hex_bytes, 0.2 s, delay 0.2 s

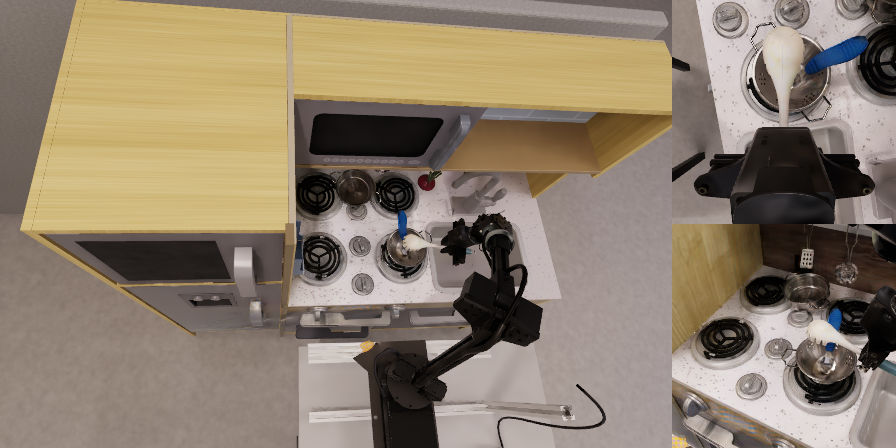R 359 818 291, -25 97 5, 11 -2 99, 13. Camera 1005, 12 92 37, 99 -13 0

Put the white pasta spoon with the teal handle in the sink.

69987481B7FB7E7807FFF
